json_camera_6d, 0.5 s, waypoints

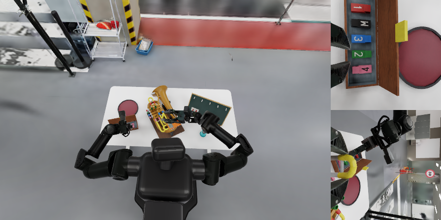R -16 44 1255, -95 -4 30, 18 -87 46, 45. L -314 151 1448, -6 11 99, 98 -18 8, 25. Camera 1415, -1 -47 -88
{"right": {"position": [-0.016, 0.044, 1.255], "rotation": [-0.245, -0.494, -0.835, 0.184, -0.869, 0.460], "gripper": 0.045}, "left": {"position": [-0.314, 0.151, 1.448], "rotation": [-0.186, -0.978, 0.096, 0.981, -0.178, 0.083], "gripper": 0.025}}

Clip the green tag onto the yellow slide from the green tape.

{"right": {"position": [-0.016, 0.044, 1.255], "rotation": [-0.244, -0.495, -0.834, 0.184, -0.868, 0.461], "gripper": 0.032}, "left": {"position": [-0.316, 0.150, 1.456], "rotation": [-0.186, -0.978, 0.093, 0.980, -0.178, 0.089], "gripper": 0.026}}
